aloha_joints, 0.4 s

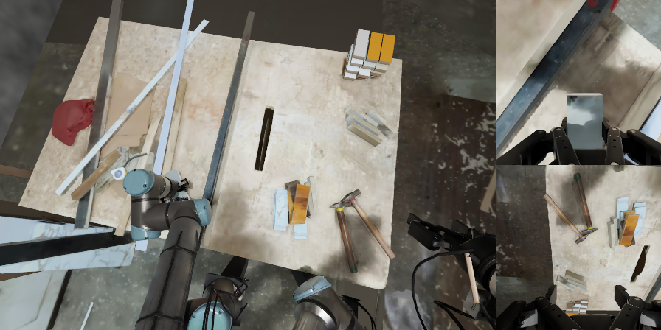R joints 45 -126 111 -95 -70 -40, 375 -269 422, 46 1 -89, 1 100 2, 87. L joints 105 -85 129 -136 -90 -20, 379 451 67, 2 2 -100, -57 82 0, 51. Camera 330 97 935, 22 10 -97, 14 -99 -7
[1.830, -1.476, 2.246, -2.367, -1.564, -0.346, 0.58, 0.778, -2.203, 1.941, -1.653, -1.224, -0.705, 0.99]

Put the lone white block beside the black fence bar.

[1.801, -1.392, 2.142, -2.351, -1.563, -0.361, 0.12, 0.778, -2.203, 1.941, -1.653, -1.224, -0.705, 0.99]
